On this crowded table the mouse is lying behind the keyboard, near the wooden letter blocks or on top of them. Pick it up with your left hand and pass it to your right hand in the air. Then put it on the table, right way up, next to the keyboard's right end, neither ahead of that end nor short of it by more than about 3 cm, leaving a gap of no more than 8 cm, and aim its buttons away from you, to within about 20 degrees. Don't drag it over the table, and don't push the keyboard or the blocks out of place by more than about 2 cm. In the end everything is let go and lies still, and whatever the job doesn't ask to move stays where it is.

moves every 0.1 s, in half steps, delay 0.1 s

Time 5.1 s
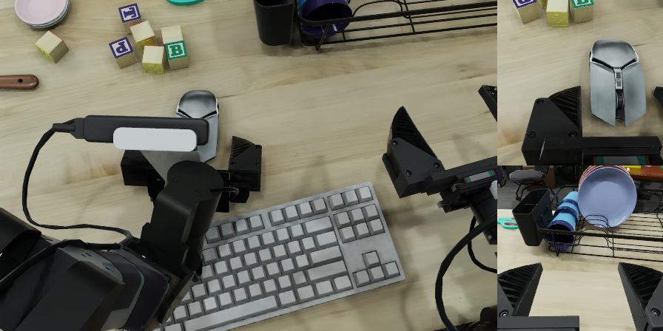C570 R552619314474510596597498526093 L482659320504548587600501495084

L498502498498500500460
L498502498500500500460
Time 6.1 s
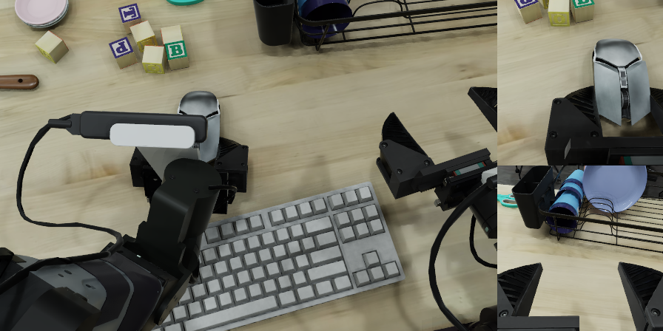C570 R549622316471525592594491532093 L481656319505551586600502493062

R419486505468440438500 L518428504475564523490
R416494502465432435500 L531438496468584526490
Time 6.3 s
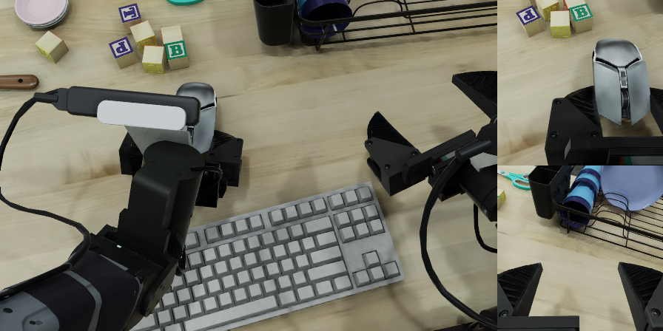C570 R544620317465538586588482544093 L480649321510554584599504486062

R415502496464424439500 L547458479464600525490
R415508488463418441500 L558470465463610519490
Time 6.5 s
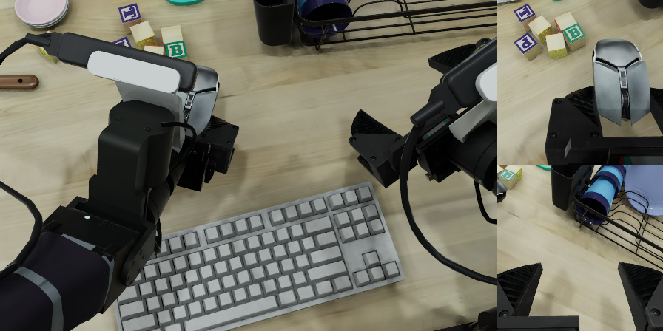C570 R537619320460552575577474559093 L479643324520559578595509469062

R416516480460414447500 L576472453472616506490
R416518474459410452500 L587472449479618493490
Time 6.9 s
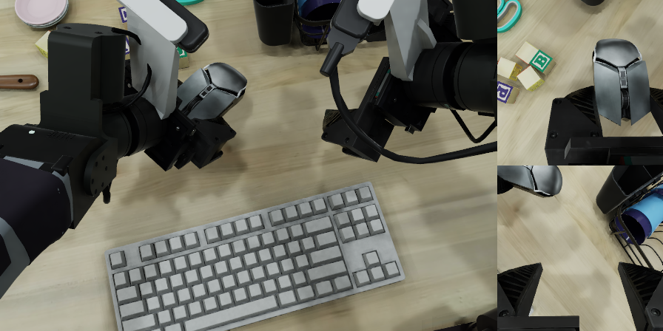C570 R523621324454577544539473588093 L485638323549570553569507428062

R428542452451406471500 L588472451505594458490
R436548443452410477500 L581464456512580453490
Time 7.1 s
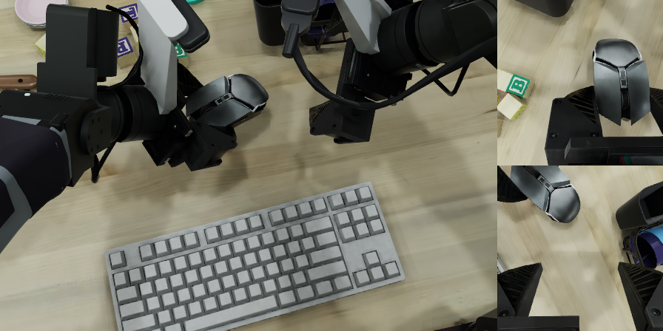C570 R516623326454585526517480597093 L490640321563568537550501413062

R452556437460434485500 L564456467515558458490
R462558437471454494500 L552454476514544464490
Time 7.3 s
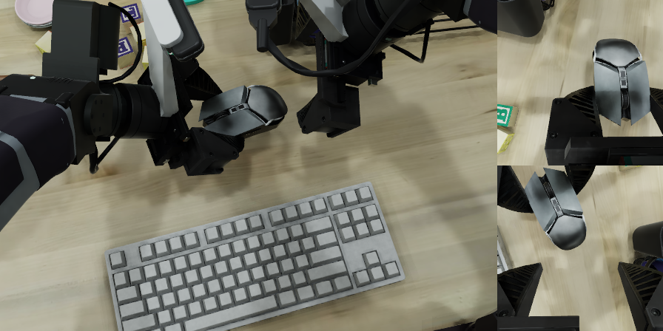C570 R511628326457590509496489599093 L494641319574562526534498406062

R478544440480474498500 L536454483512528472490
R483532453485486501500 L526456491509520479490
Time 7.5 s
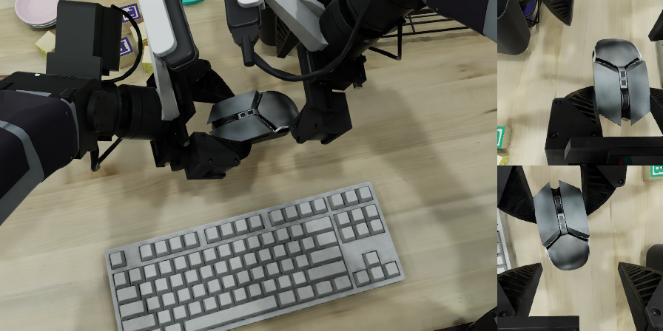C570 R508632323459591500485494599093 L497640318580557521526499403062

R489524465485492501500 L520464492504512482490
R492516472487494503500 L517468496503510486490
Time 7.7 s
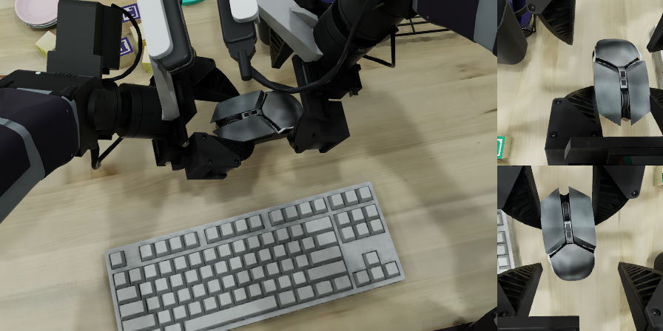C570 R507634321459591498483495598093 L498639317582555519523500403062

R493510474487496503500 L515470495501508486490
R496508472487496501500 L515470497501508488490
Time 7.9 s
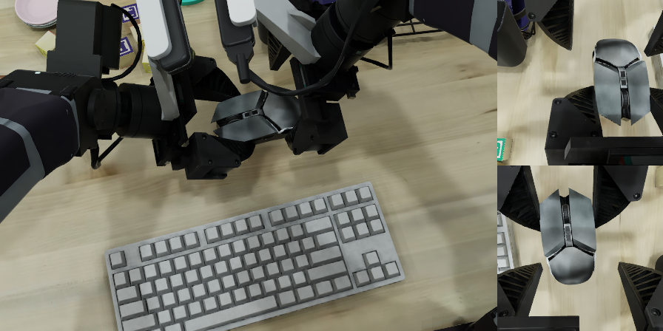C570 R507635321459591498482494598093 L498638317582554519522500403062

R498508471485496501500 L513474497500506490490
R498508471485496501500 L509482496500504492490
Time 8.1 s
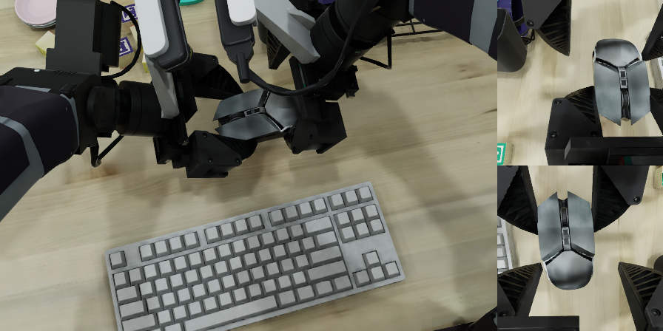C570 R507635322458591498482494598093 L499636318584552518521501402062

R500508473487496501500 L506494493497502495490
R501506478490496500500 L503498495
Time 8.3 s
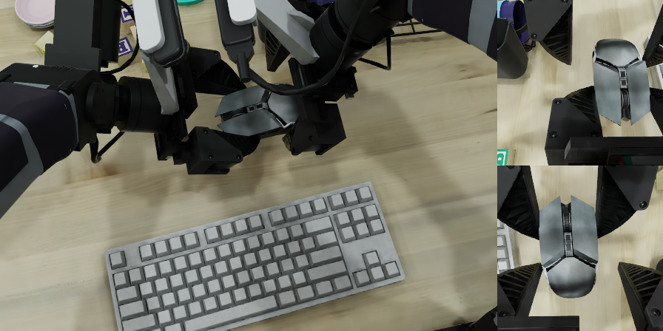C570 R506635321458590496482496598093 L499635318585550517520501402062

R501504484494498499500 L501502496
R502502492
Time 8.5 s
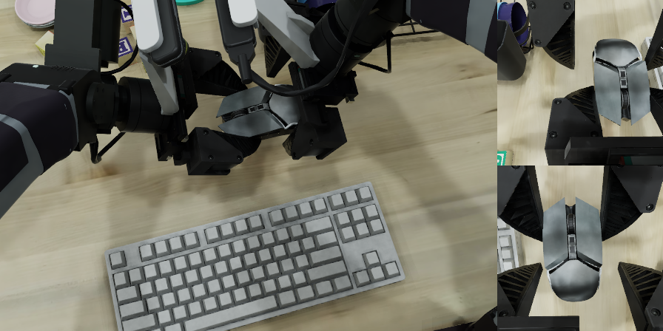C570 R506635319457590493481498598093 L500635317585549517519500402062

hold
hold
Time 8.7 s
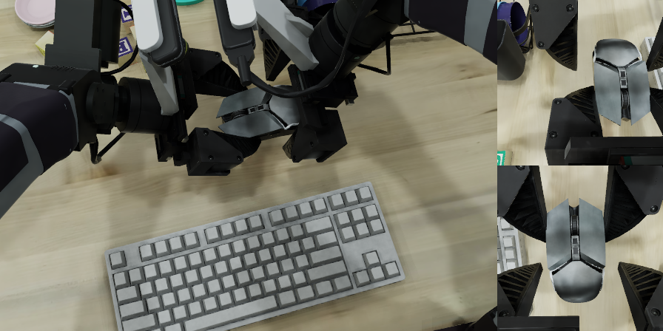C570 R506635318458590492480499598093 L500635317586549517519500402062

hold
hold
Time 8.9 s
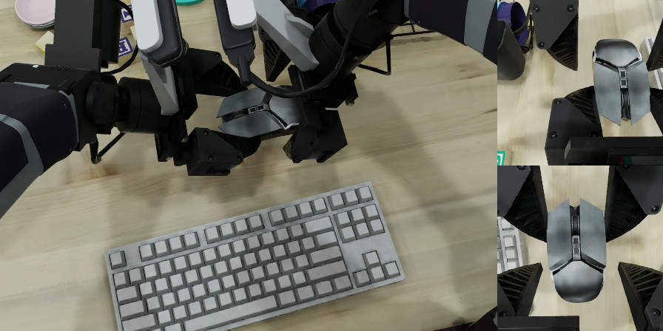C570 R506635318458590492480499598093 L500635317586549517519500402062

R502500502500500500460
R502500502500500500460
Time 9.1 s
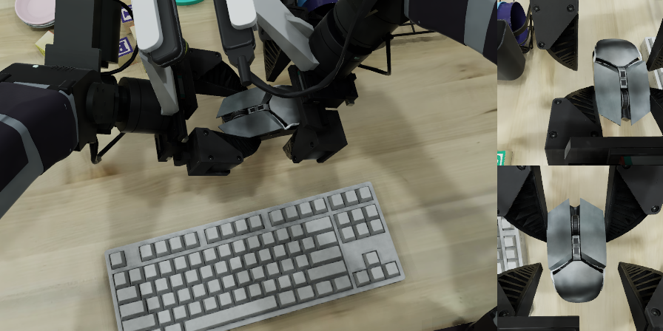C570 R506635318458590492480499598084 L500635317586549517519500402062

R502500502500500500460
R501500506502500500460
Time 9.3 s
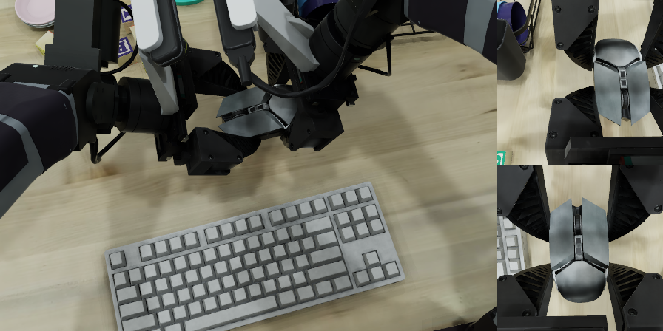C570 R506635318458590491480500598060 L499635317585549517520499402062

R499500504502500500460
R499500504502500500460
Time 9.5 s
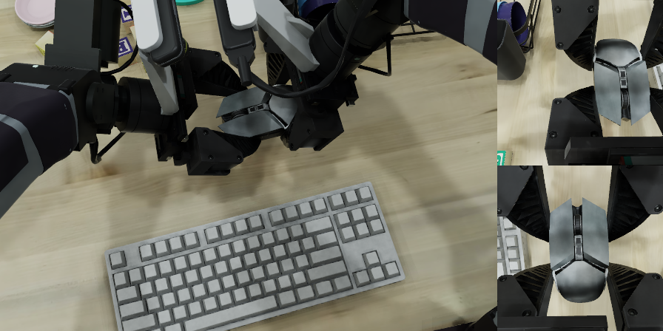C570 R506635318458590491480500598060 L499635317585549517520499402062

R499500504 L500502498500500500524
R499500504 L500502498500500500524
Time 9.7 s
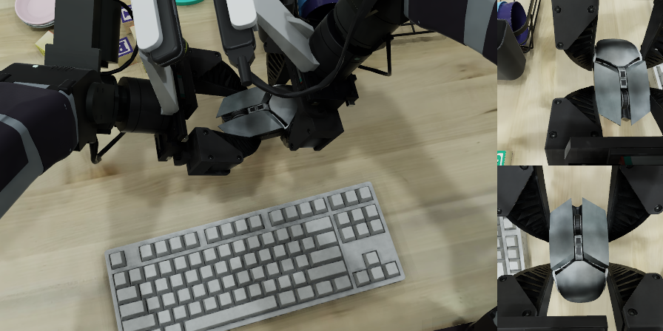C570 R506635318458590491480500598060 L499635317585549517520499402062

L500502498500500500521
hold
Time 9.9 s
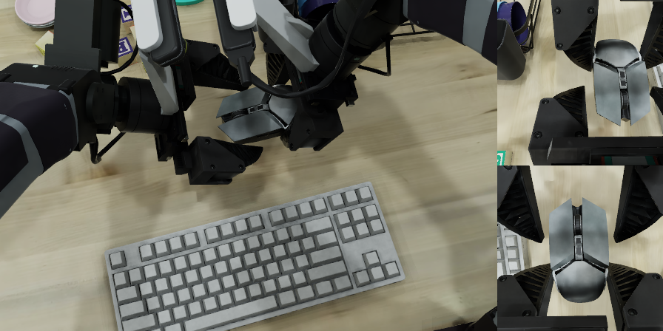C570 R506636318458590491480500598060 L499635317585549517520499402084

hold
hold
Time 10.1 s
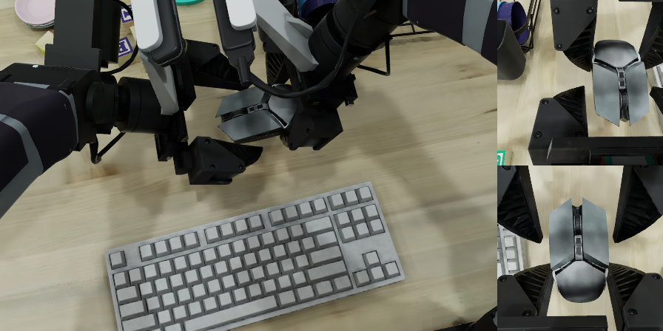C570 R506636318458590492480500598060 L499635317585549517520499402084

R512494503 L490496498500500500509
R524490503 L480492496500500500509
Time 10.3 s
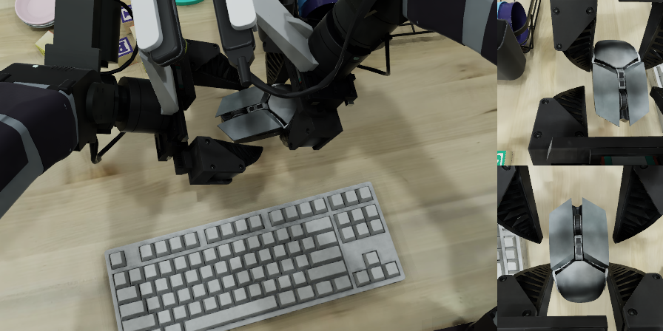C570 R506636318458590492480500598060 L500635317585549517520499402086

R552488495500512498490 L455476490500500500505
R581486487499526496490 L432460485
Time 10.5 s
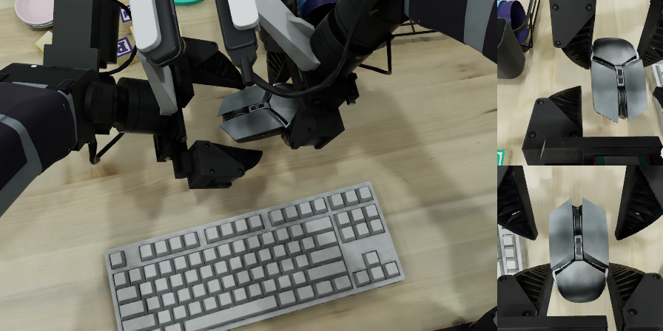C570 R507636318458590492480500598060 L498635317585549516520498402092

R604484463500552492490 L417442484
R612476454504572491490 L416428480506504499500
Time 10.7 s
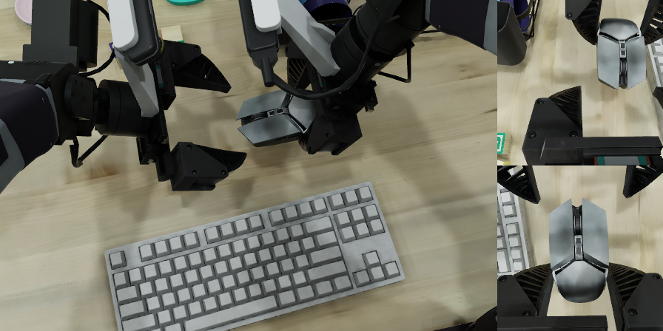C570 R514638316459591492487503599060 L492634316585550517522497402092

R616480447506590489490 L438434474506508499500
R617488451506602491490 L459450471502508498500
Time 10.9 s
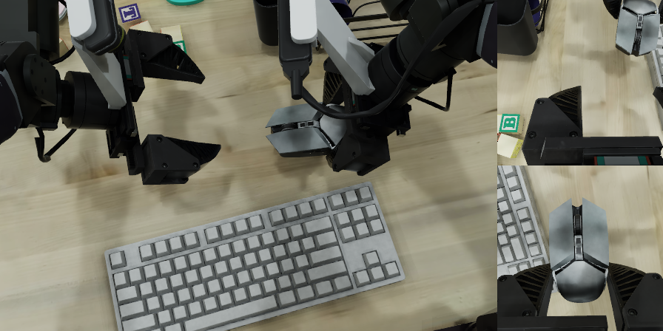C570 R524637310461592498504503600060 L485630317585550519523499403092

R620498456506608493490 L484468470500508498500
R621502458506612493490 L495476476500506498500
